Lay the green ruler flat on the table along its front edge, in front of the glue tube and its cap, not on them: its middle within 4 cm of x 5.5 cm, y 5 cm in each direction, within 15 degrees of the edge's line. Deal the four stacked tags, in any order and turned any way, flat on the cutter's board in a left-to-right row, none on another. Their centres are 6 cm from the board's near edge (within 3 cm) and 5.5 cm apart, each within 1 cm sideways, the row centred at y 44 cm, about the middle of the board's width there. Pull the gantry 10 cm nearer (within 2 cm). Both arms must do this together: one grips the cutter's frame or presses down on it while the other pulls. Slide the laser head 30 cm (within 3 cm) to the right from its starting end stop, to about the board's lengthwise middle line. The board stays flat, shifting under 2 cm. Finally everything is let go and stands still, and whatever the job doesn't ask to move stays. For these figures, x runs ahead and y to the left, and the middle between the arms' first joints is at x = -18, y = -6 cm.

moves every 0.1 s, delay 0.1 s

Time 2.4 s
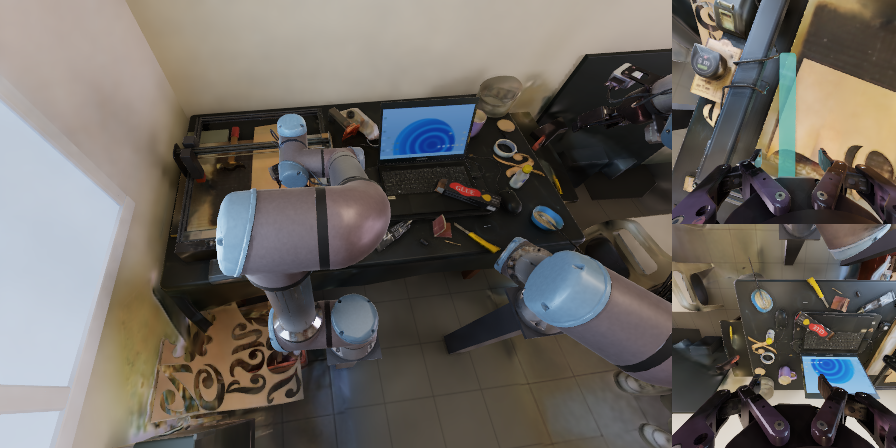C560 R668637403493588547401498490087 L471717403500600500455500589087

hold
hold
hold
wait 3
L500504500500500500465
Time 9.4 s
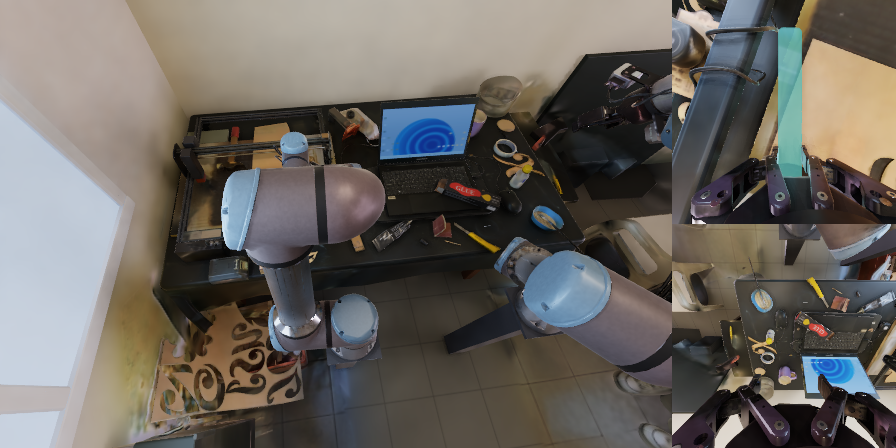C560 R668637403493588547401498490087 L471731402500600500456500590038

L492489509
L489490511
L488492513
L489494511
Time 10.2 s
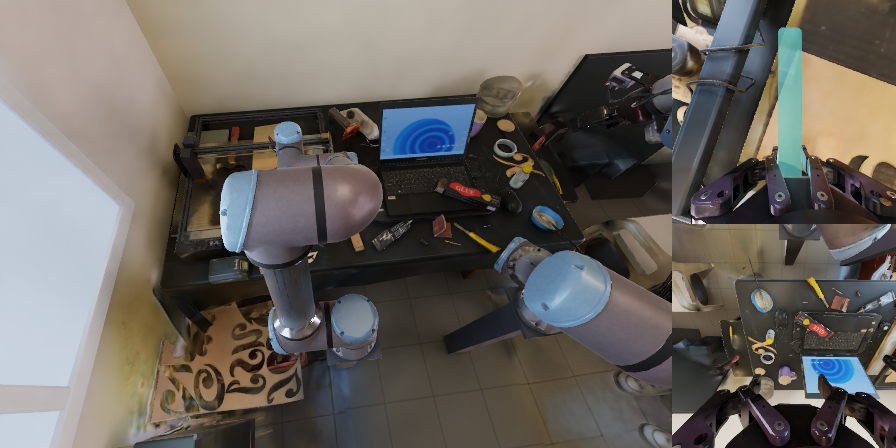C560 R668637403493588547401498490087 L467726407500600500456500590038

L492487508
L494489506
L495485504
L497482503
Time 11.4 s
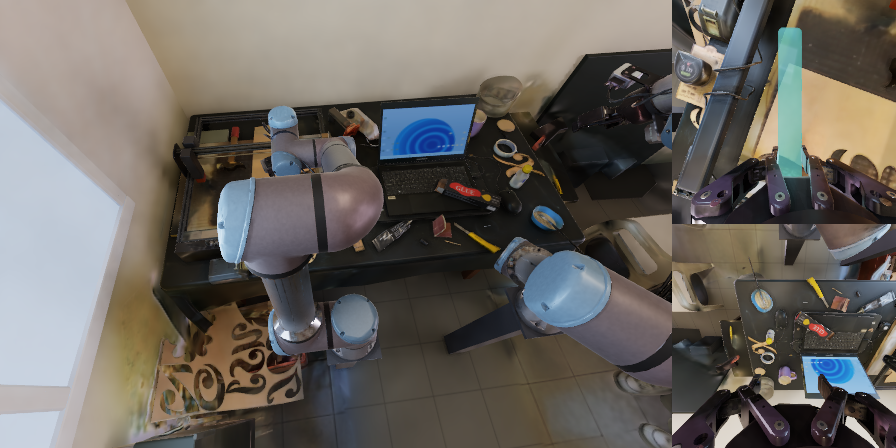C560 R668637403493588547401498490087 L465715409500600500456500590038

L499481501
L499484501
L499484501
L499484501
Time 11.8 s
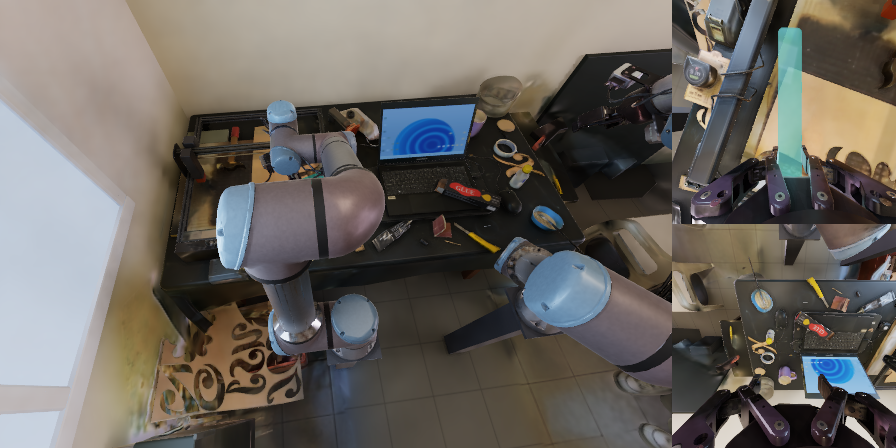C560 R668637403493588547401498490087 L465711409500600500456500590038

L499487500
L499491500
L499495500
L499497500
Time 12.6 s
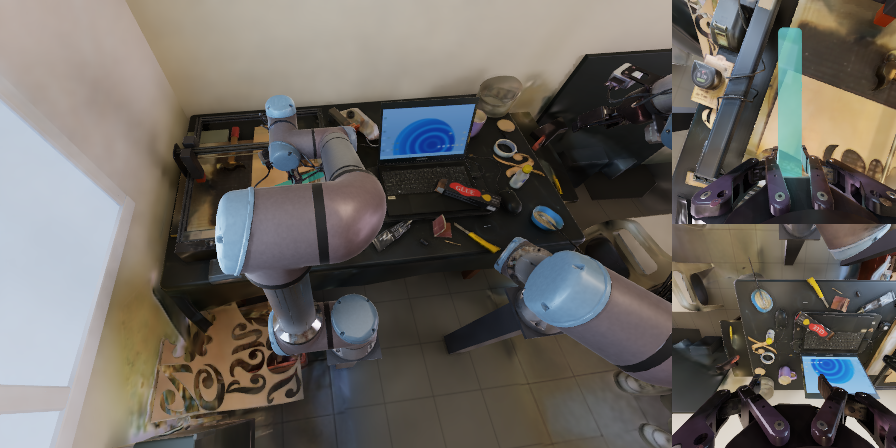C560 R668637403493588547401498490087 L465707409500600500456500590038

hold
L505501501
L519501502500501500490
L542501502500502500490
L569501501500504500490
L595502496500506500490
L618503489500508500490
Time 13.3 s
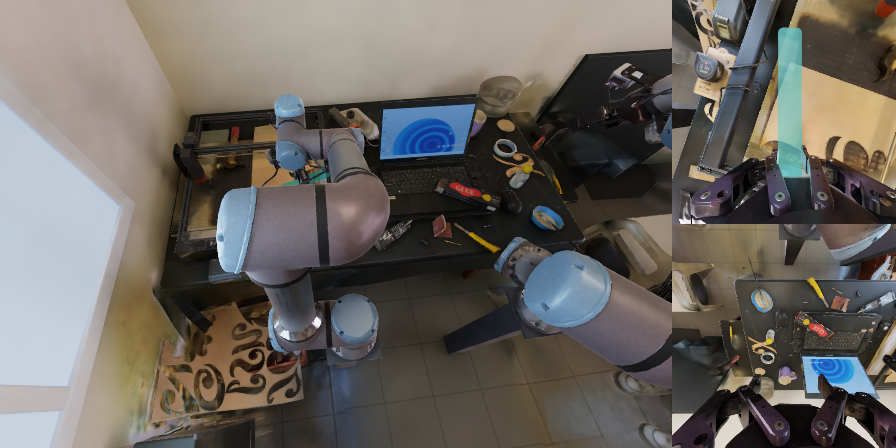C560 R668637403493588547401498490087 L473707410500600500457500590038

L635504479500509500490
L608504480500507500490
L614505469500508500490
L617506457500509500490
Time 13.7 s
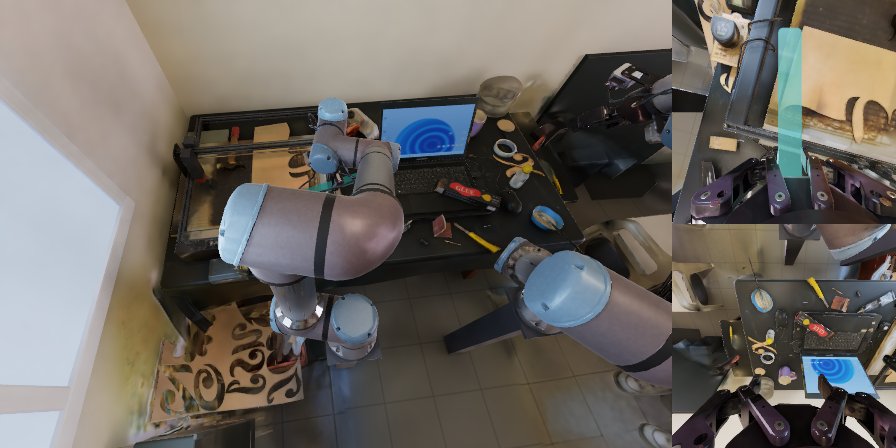C560 R668637403493588547401498490087 L502708407500600500463500593038

L593506462500507500490
L599507450500508500490
L600509439500509500490
L603511427500510500490
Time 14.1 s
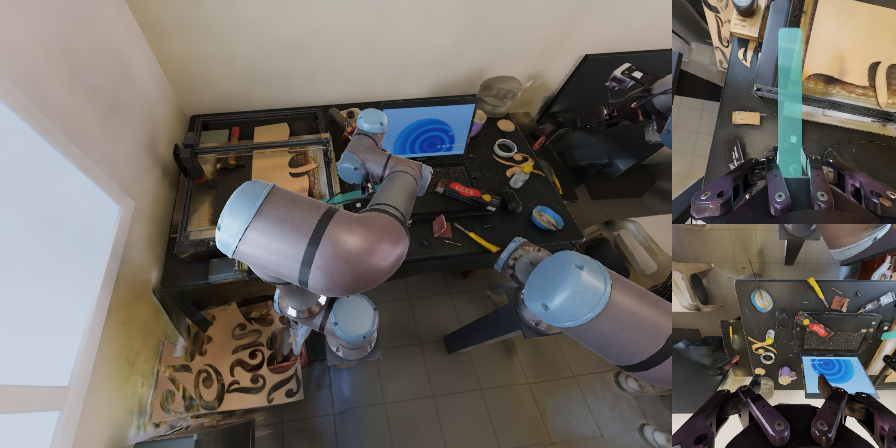C560 R668637403493588547401498490087 L527709397500600500469500595038

L580510439500508500490
L573511434500508500490
L565512432500507500490
L560513430500508500490
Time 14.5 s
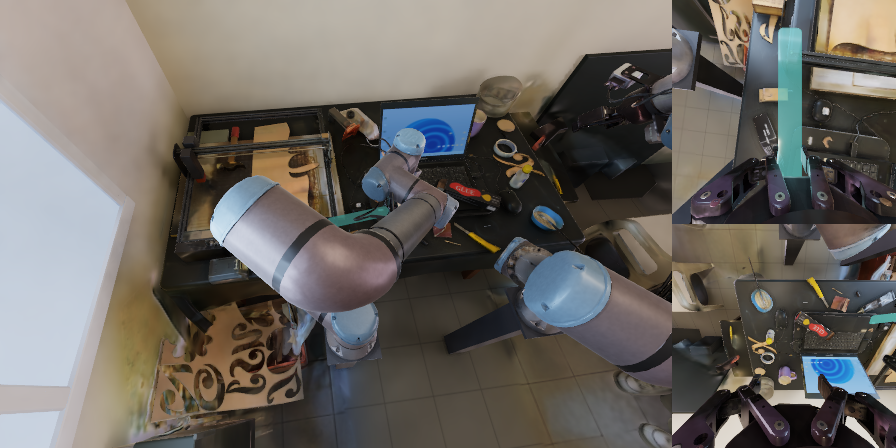C560 R668637403493588547401498490087 L548711382500600500476500597038

L552513432500507500490
L541511440500506500490
L529509454500505500490
L518506470500503500490
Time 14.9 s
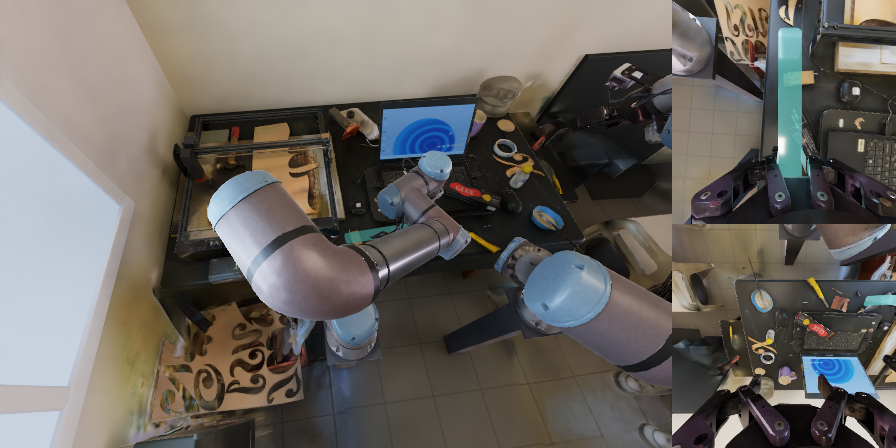C560 R668637403493588547401498490087 L561714366500600500482500598038

L510504482
L505503491
L502502495
L501502497
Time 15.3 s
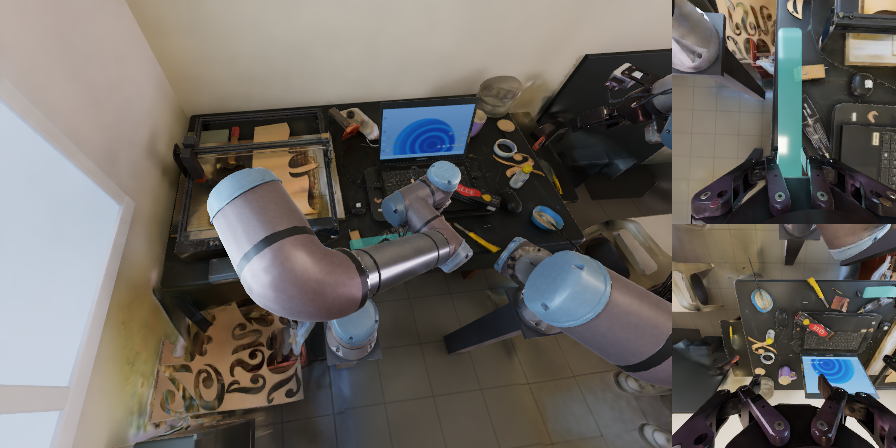C560 R668637403493588547401498490087 L565715361500600500484500599038

hold
hold
hold
hold
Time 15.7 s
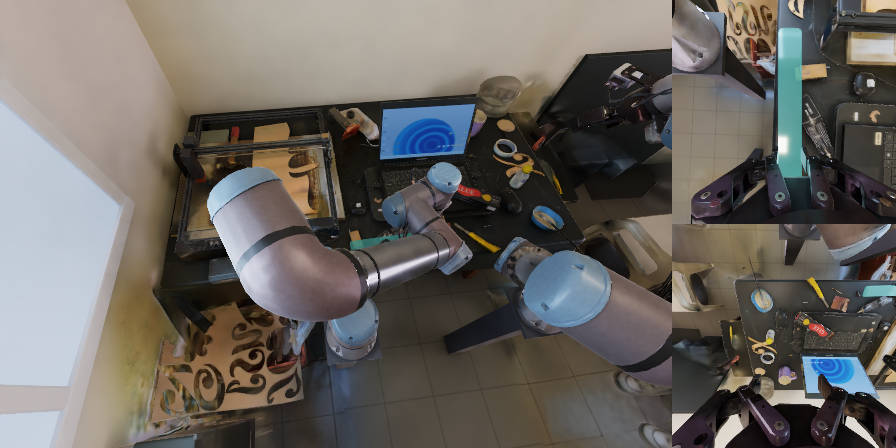C560 R668637403493588547401498490087 L565715360500600500484500599038

hold
L500504499
L501509498
L502514496
L504518494
L504517494
L504519493
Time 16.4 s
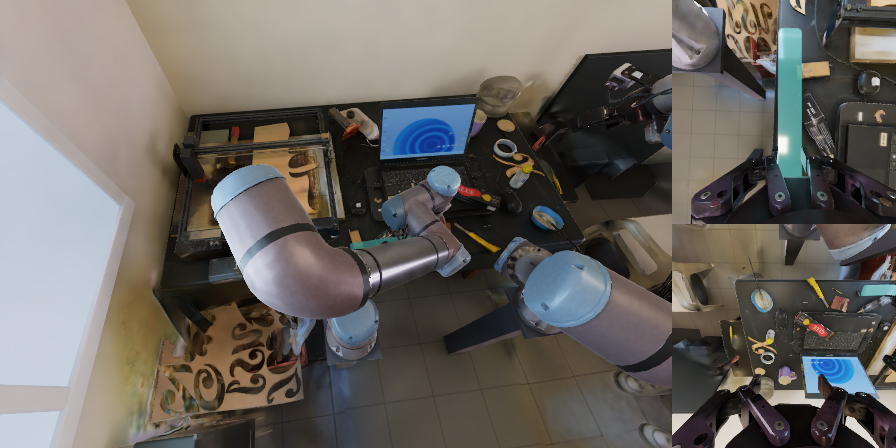C560 R668637403493588547401498490087 L565718359500600500484500599038

L504520493500501501490
L503517494
L504518493
L504519493
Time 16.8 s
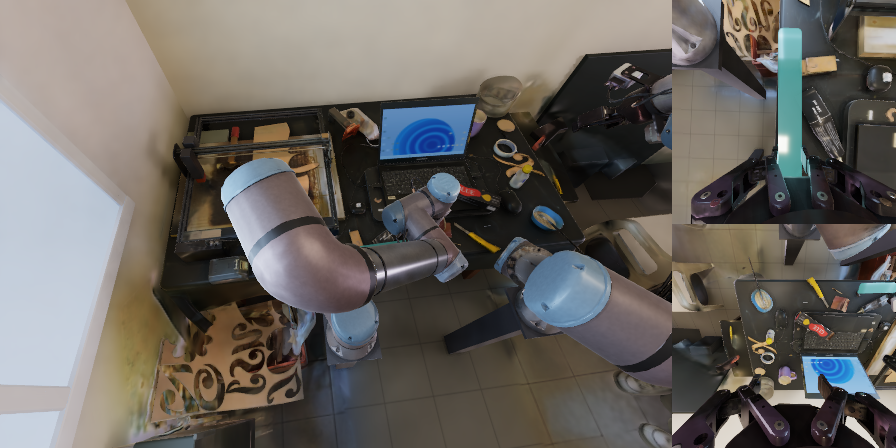C560 R668637403493588547401498490087 L566722357500600500485500599038

L503517494
L503519494
L503520494
L503518495
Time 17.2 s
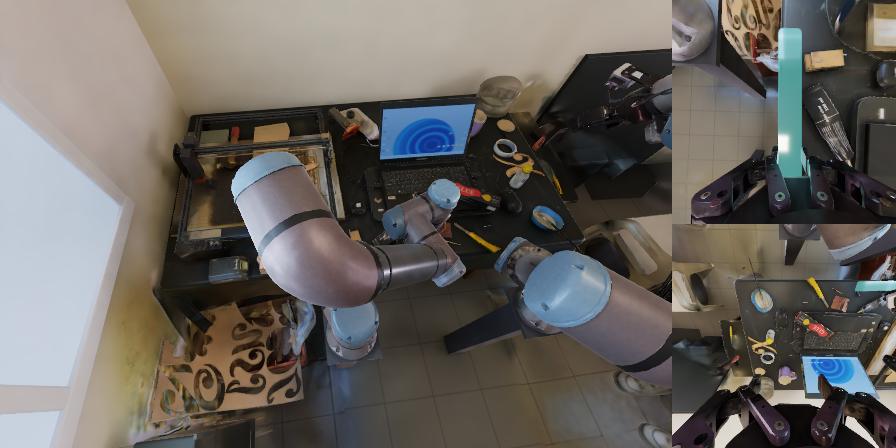C560 R668637403493588547401498490087 L567727356500600500485500599038

L502519496
L502520497
L501518498
L500519499
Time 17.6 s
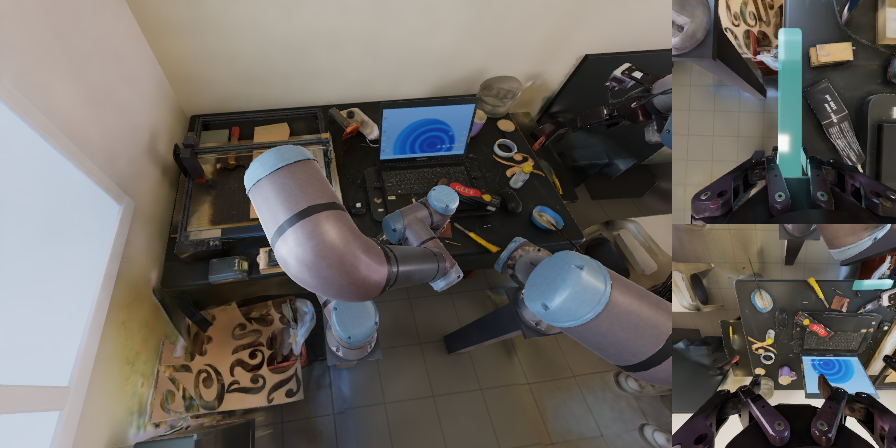C560 R668637403493588547401498490087 L568731355500600500485500599038

L500519500
L500515500
L500513500
L500510500
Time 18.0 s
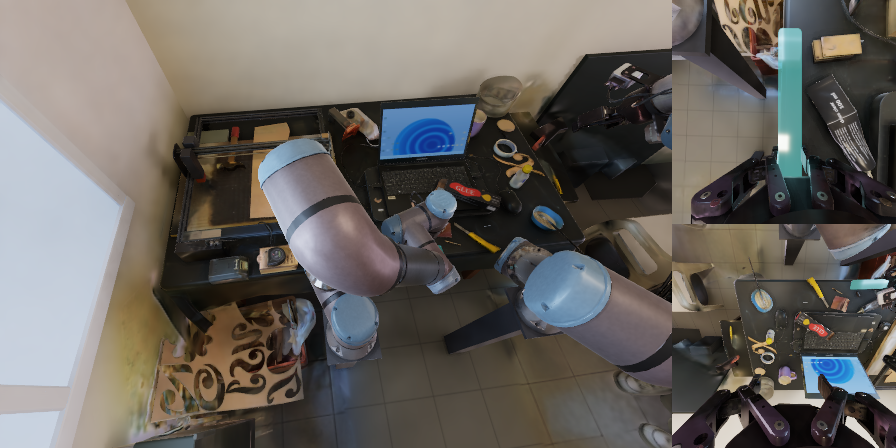C560 R668637403493588547401498490087 L568736355500600500485500599038

L500507500
L500505501
L500502501500501500514
L499499501500501500506
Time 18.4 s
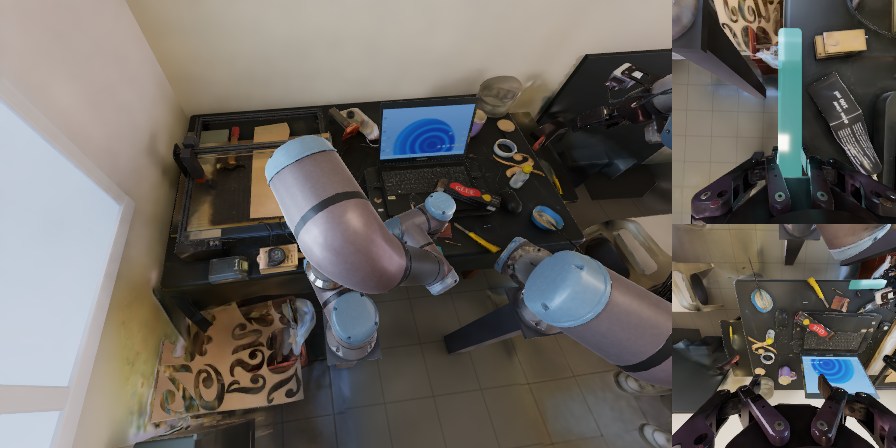C560 R668637403493588547401498490087 L568737354500600500485500599038

L499498500500501500510
L499498500500500500510
L500496500500500500510
L500495500
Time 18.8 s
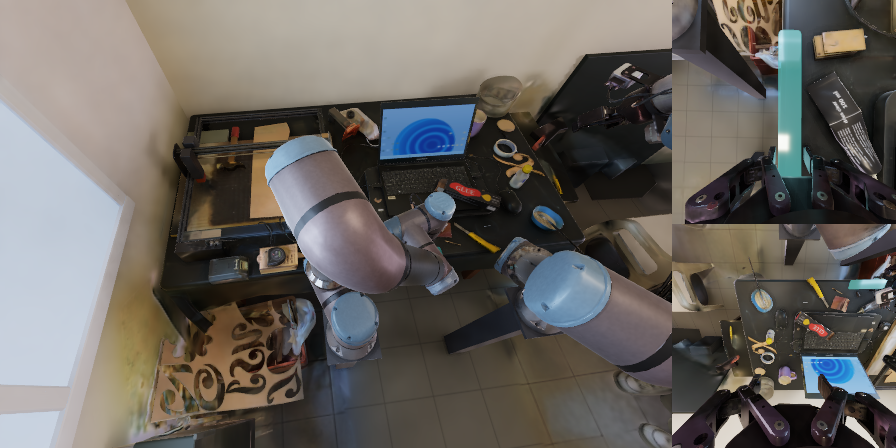C560 R668637403493588547401498490087 L568737355500600500486500599047

L500490500
L501485501
L501481501
L501478501
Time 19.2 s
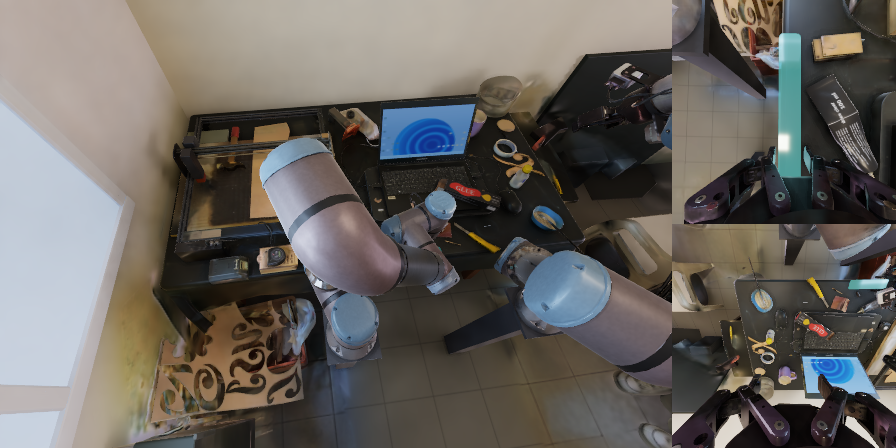C560 R668637403493588547401498490087 L568735354500600500486500599048

L500481501
L500481500
L500482500
L500486500
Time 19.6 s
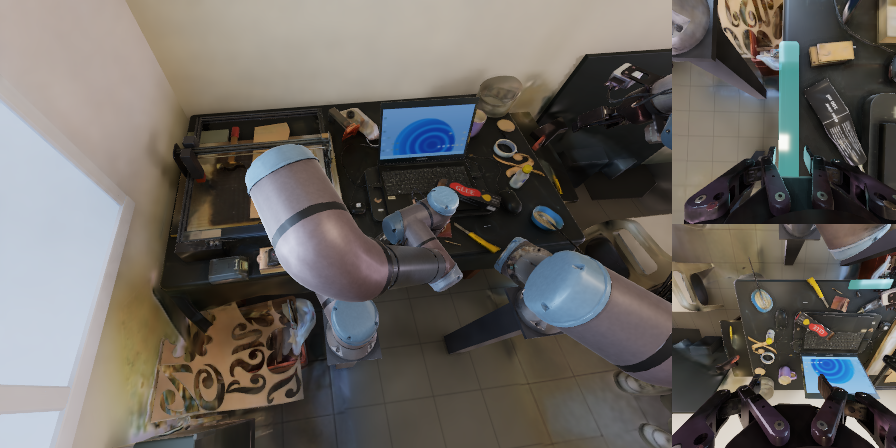C560 R668637403493588547401498490087 L568731354500600500486500599048

L500490500
L501494501
L501497501
L501498501
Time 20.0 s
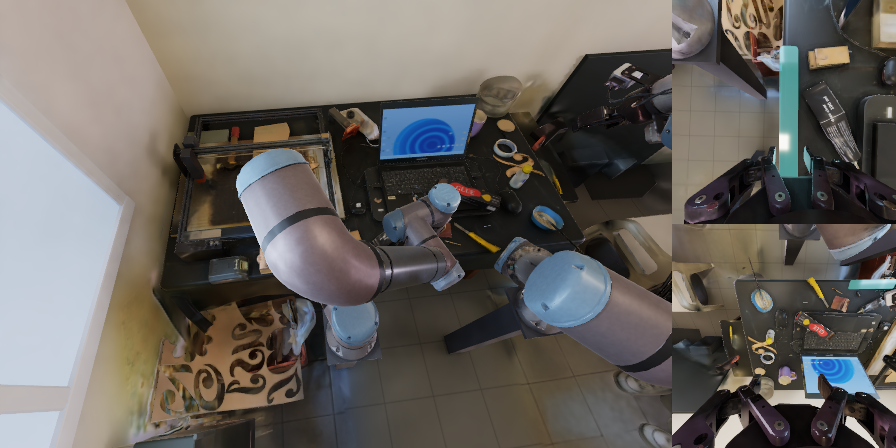C560 R668637403493588547401498490087 L568728354500600500486500599048

hold
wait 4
L498501501500498500500
L494501503500494500500
L487500507500486500500
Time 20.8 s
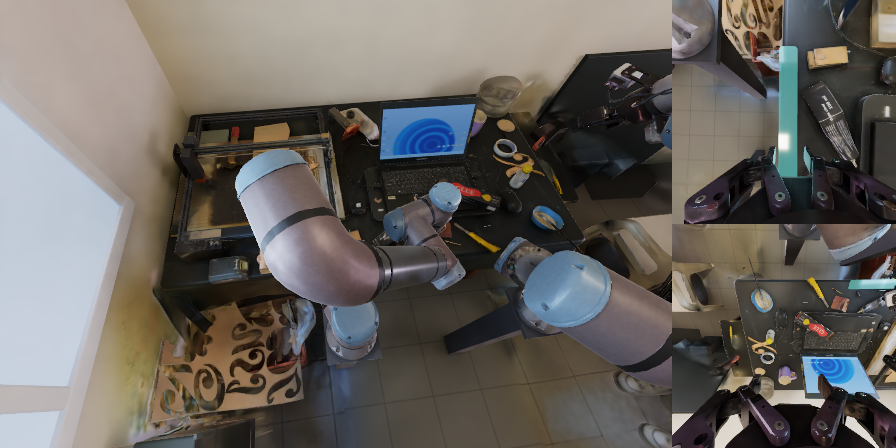C560 R668637403493588547401498490087 L568727355500600500485500599048

L478499512500477500500
L469498516500467500500
L460496519500458500500
L453496521500450500500
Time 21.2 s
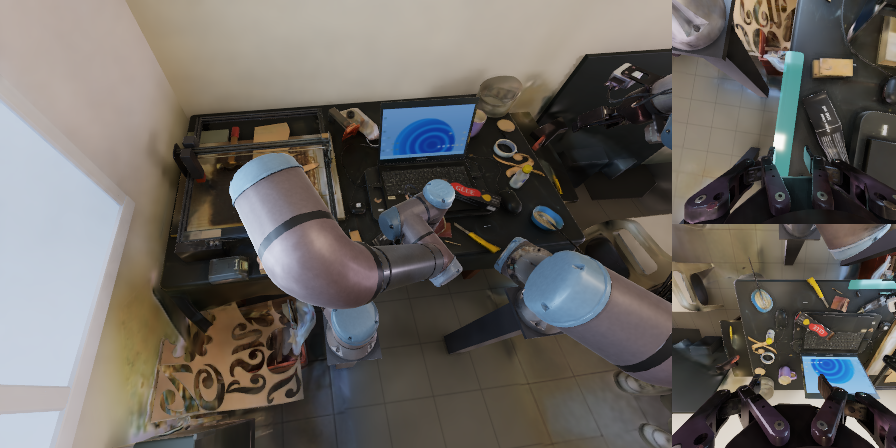C560 R668637403493588547401498490087 L564727358500600500469500595048

L446495522500444500500
L441495521500439500500
L437495519500437500500
L436495517499435500500
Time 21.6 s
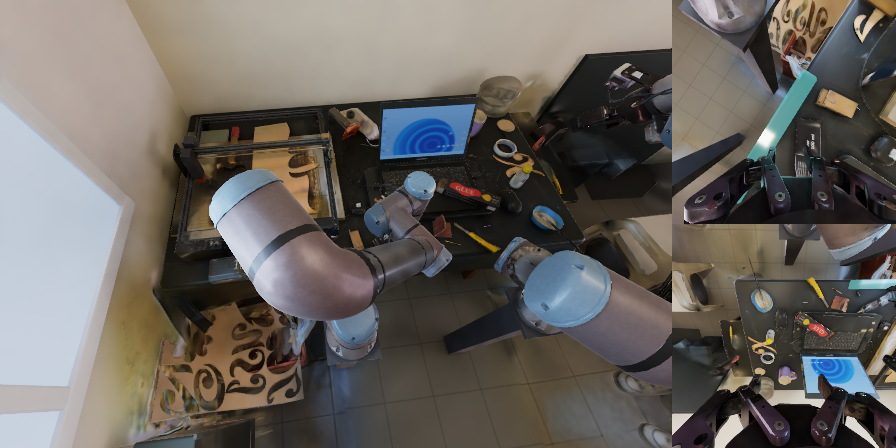C560 R668637403493588547401498490087 L552726363500600501431500572048

L436496513499436500500
L437496510499438500500
L441496506500441500500
L446497504500446500500
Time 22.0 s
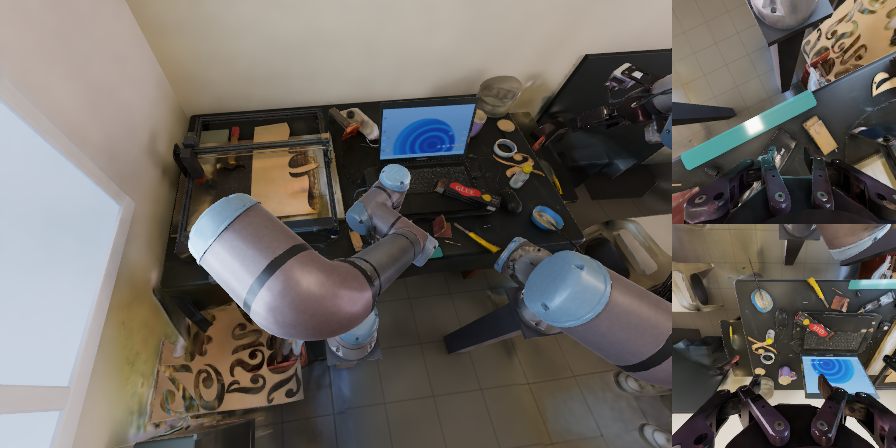C560 R668637403493588547401498490087 L536725367500600500404500527048

L453497501500453500500
L461498500500462500500
L471498499500472500500
L481499499500482500500
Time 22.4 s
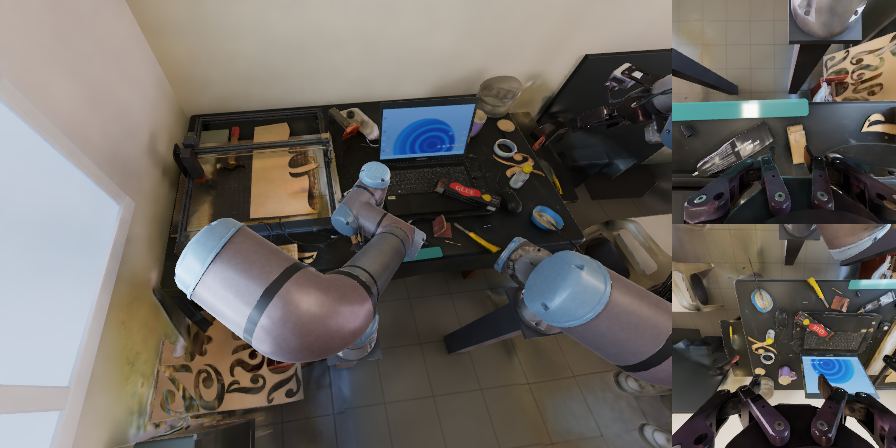C560 R668637403493588547401498490087 L525724368500600500401500486048

L489500498500489500500
L494500498500495500500
L497500498
hold
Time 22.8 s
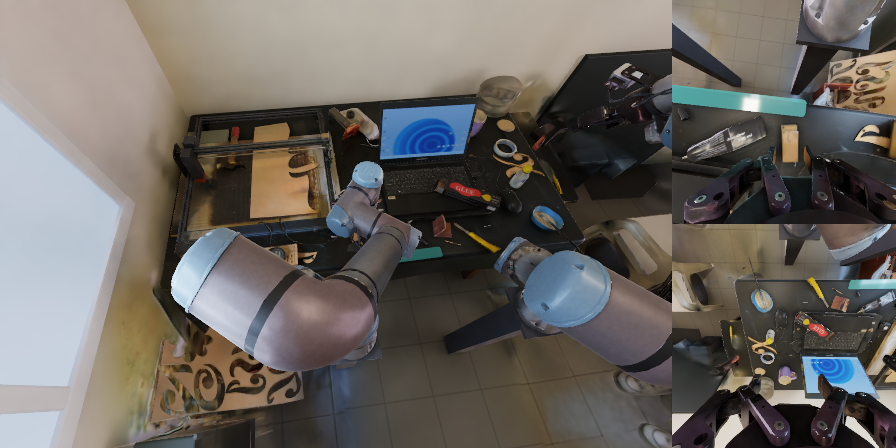C560 R668637403493588547401498490087 L521724368500600500403500475048

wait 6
L500505501
L500509501
L500515501
L499519501
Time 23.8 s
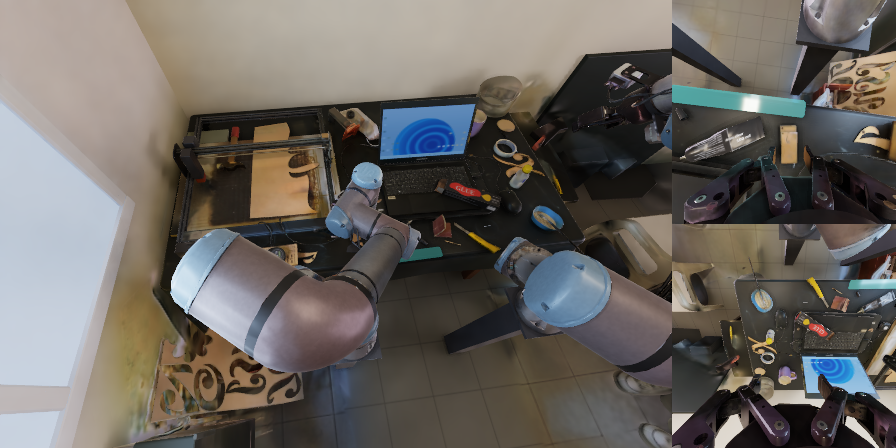C560 R668637403493588547401498490087 L521725367500600500403500474048

L499517500
L499517500
L499517500
L500519500
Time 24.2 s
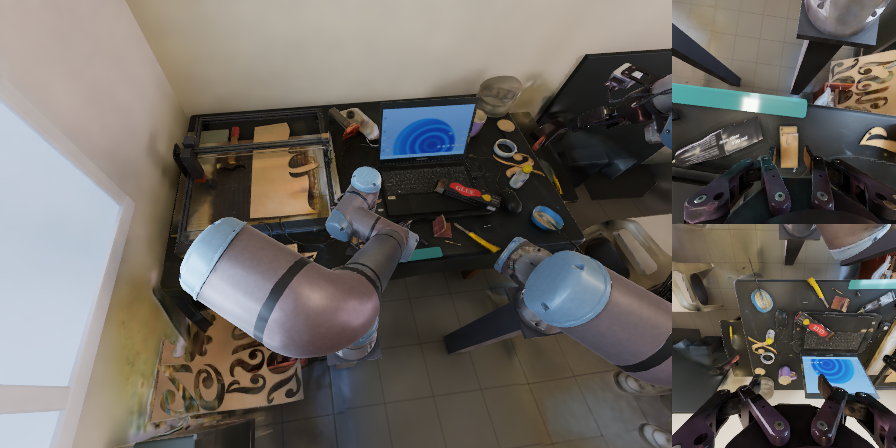C560 R668637403493588547401498490087 L521729367500600500403500474048

L500521501
L500521501
L500521501
L500518500
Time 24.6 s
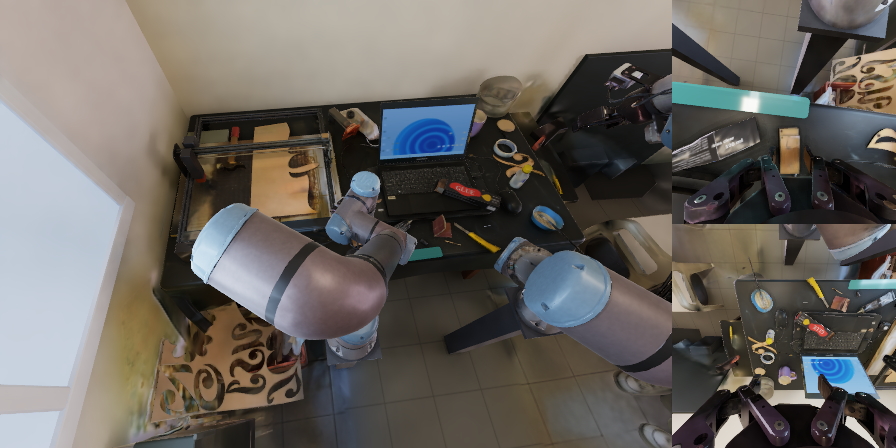C560 R668637403493588547401498490087 L521734368500600500403500474048

L500515500
L500511500
L500507500
L500504500
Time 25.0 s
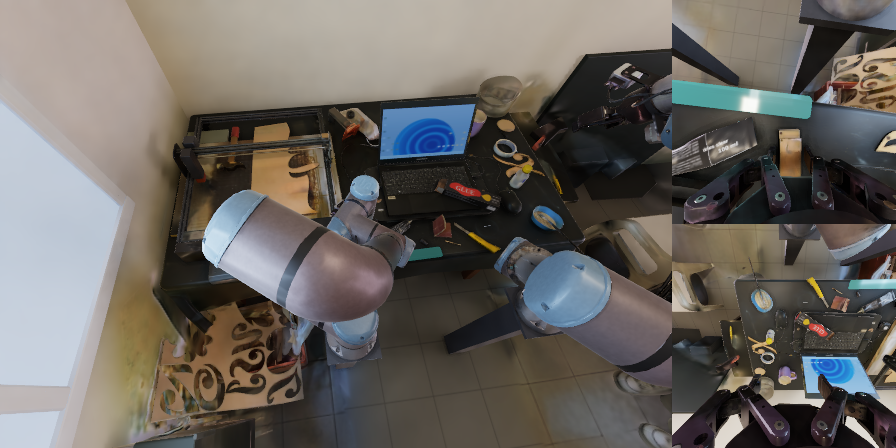C560 R668637403493588547401498490087 L521737368500600500403500474048

L500502501
hold
hold
L500500500500500500460
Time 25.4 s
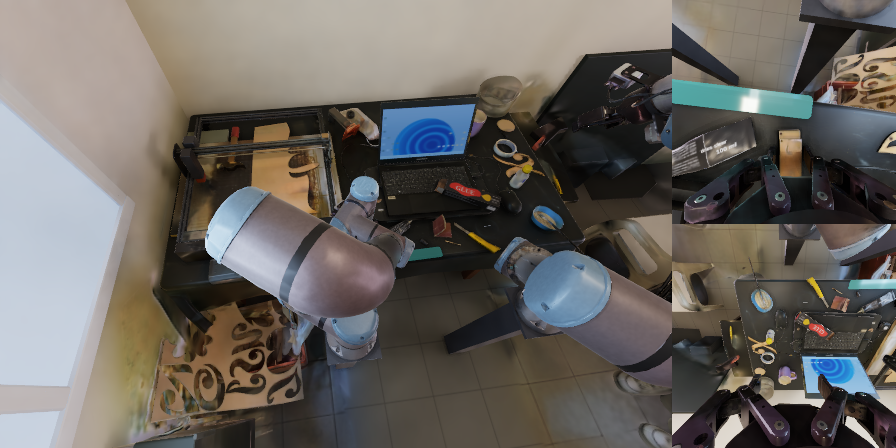C560 R668637403493588547401498490087 L521738368500600500403500475048

L500500500500500500460
L500500500500500500460
hold
L500500500500500500462
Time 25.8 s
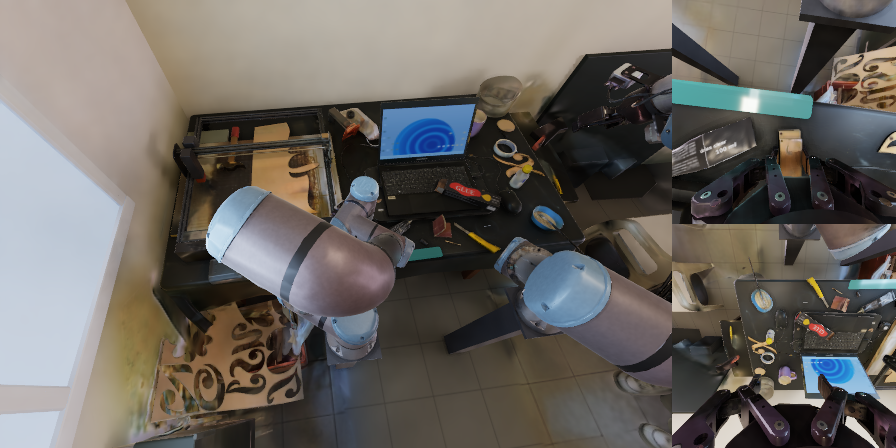C560 R668637403493588547401498490087 L521738368500600500403500475035

L500500500500500500467
L500500500500500500467
L500500500500500500467
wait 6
L500495500
L500491500
L500485500
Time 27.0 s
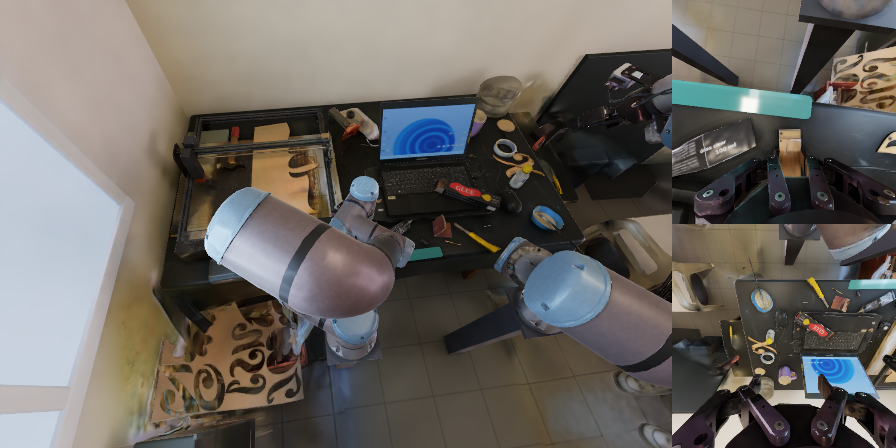C560 R668637403493588547401498490087 L520738367500600500403500475033

L501481501
L501483501
L501481501
L501480501
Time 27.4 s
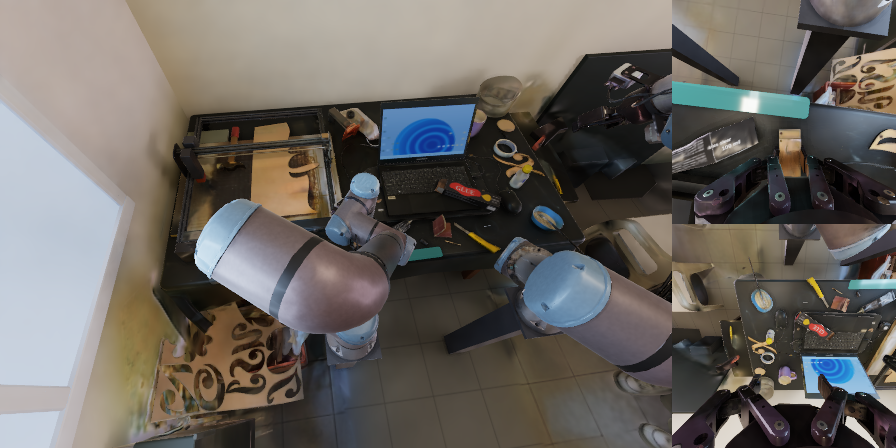C560 R668637403493588547401498490087 L520734367500600500403500475033

L501483501
L501481501
L501480501
L500483501
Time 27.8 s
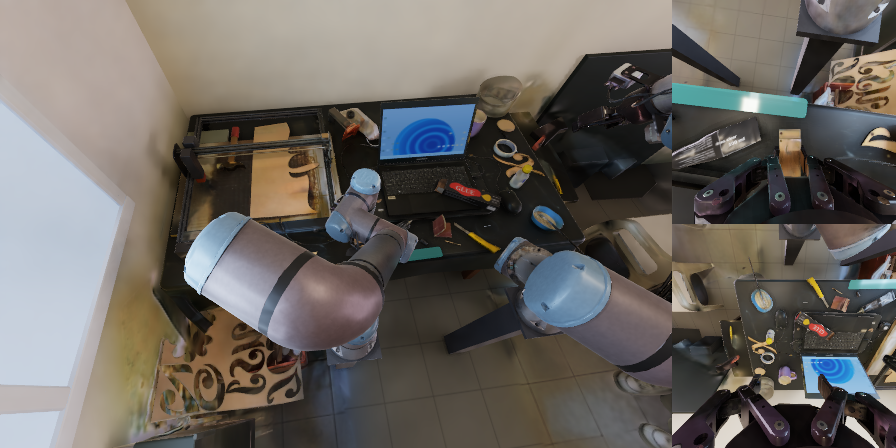C560 R668637403493588547401498490087 L520730367500600500403500475033

L500481500
L500480500
L501483500
L501481501
